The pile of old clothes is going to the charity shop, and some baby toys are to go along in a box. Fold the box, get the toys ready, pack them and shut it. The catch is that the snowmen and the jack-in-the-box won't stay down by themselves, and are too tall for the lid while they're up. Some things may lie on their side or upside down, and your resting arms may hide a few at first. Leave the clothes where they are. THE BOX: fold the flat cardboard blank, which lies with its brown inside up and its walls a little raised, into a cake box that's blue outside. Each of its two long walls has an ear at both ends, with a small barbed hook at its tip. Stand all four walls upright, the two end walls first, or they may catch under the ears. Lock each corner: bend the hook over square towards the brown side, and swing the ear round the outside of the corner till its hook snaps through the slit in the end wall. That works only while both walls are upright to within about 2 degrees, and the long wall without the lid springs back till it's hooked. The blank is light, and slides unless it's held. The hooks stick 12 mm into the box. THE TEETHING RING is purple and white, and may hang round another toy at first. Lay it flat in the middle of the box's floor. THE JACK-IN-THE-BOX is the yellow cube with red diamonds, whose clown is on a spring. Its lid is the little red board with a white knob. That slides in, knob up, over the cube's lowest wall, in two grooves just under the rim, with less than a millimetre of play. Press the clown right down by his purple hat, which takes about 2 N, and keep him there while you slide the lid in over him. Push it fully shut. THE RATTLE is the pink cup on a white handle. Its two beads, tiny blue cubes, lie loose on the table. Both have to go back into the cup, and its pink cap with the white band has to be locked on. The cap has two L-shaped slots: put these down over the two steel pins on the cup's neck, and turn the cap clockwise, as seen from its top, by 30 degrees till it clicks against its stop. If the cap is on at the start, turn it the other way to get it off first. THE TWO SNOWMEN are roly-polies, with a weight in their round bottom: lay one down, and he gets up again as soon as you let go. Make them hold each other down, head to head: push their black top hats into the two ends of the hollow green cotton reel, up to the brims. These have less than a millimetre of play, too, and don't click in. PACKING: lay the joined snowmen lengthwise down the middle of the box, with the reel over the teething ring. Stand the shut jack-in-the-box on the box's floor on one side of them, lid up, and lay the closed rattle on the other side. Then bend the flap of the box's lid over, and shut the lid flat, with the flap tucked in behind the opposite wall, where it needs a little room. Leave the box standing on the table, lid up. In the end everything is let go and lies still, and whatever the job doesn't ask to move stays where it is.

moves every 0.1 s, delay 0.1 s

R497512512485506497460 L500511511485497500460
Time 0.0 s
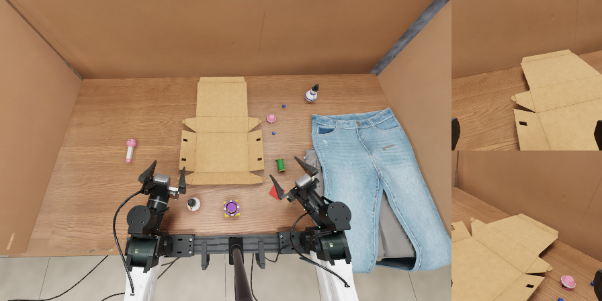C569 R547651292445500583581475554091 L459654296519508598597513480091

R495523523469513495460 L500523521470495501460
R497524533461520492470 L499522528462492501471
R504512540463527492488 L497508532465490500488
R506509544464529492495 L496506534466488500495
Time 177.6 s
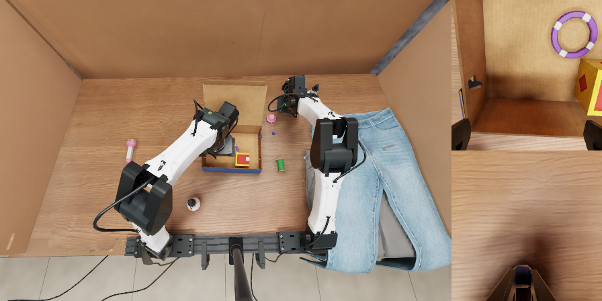C569 R571701380503586550600500495011 L489675313499600510600501499077

L426487501512505500500
L426489500512506500500
L428491499511507501500
L430492499511508501500
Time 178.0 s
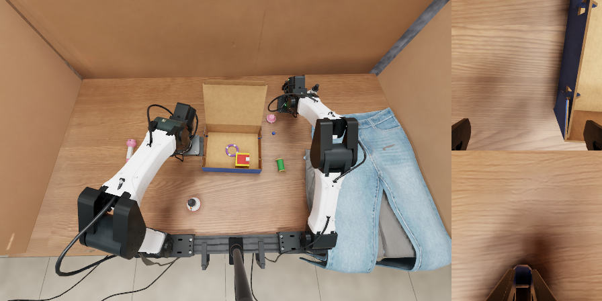C569 R571701380503586550600500495011 L462674315499598521600501501077

L433492499511508500500
L435493498511509499500
L437494499511510498500
L441501500511511498500
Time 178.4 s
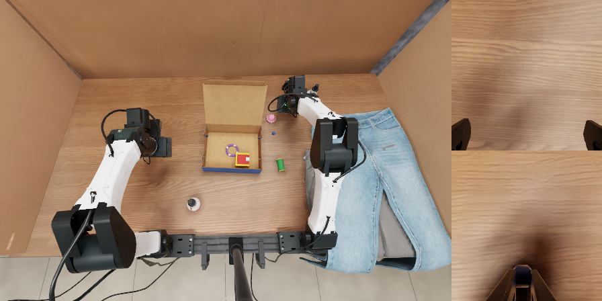C569 R571701380503586550600500495011 L434674316496595530600503503077

L445508501512511498500
L450521501510511497500
L453534500508511497500
L460541501507510496500
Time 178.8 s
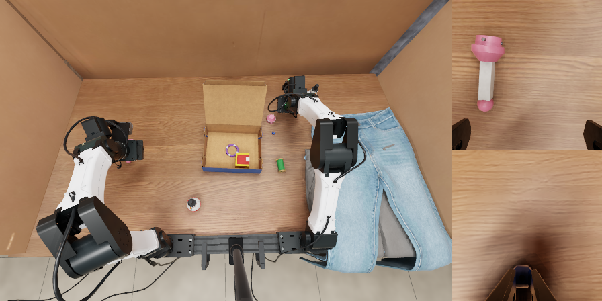C569 R571701380503586550600500495011 L410680317495591541600504502077

L465541503507510496500
L484531506506509496500
L501521508505508496500
L510507508504507496500
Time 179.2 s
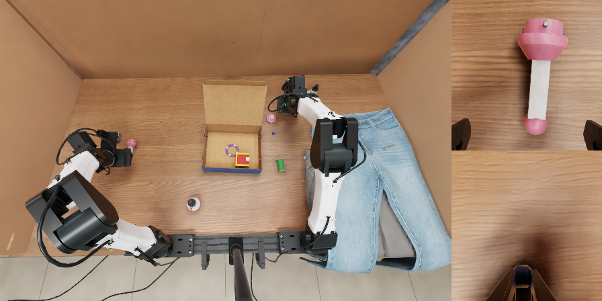C569 R571701380503586550600500495011 L398692318498590544600503498077

L511501505504505496500
L511499504503504497500
L510498504503503497500
L510498504503503497500
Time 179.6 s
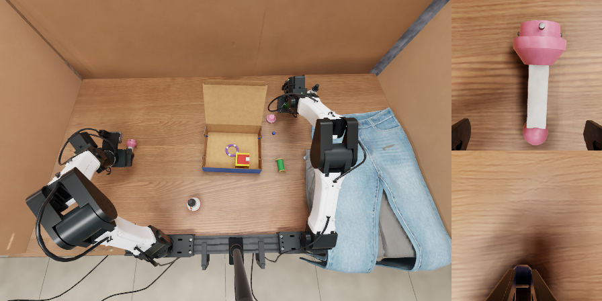C569 R571701380503586550600500495011 L399693318499589545600503496077

L509498504503503497500
L508498503503502497500
L506498502502502498500
L504498501
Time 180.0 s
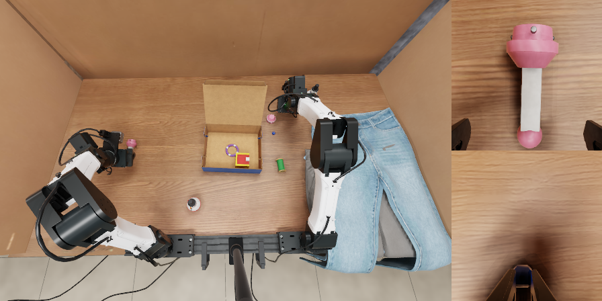C569 R571701380503586550600500495011 L401693319503589546600500495077

L502498501
L500498500
L499498500
L499498500
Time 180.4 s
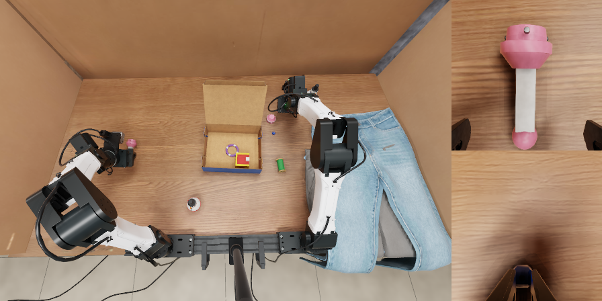C569 R571701380503586550600500495011 L401693319503588547600499494077

L499498501
L499498501
L499498500
L499498500
L499498500
L499498500
L500504505500500501467
L500509508500500501467
L500512507499499500485
L502517505
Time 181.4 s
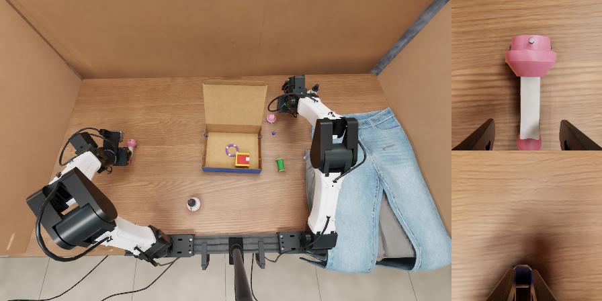C569 R571701380503586550600500495011 L400693321502587550600502493045

L502520504497499498500
L502520504497498498500
L502519504497498499500
L502518503496498498500
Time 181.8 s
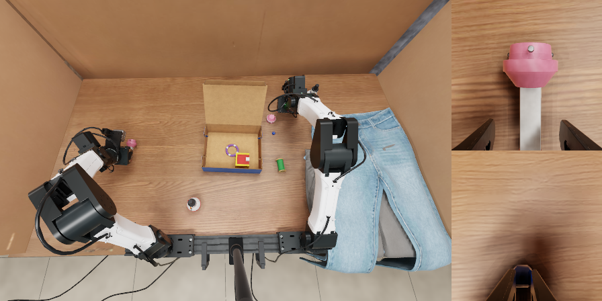C569 R571701380503586550600500495011 L401695323502586550600502493045

L502519501496498498500
L501519502496498499500
L500515502496498499500
L501514500496498499500
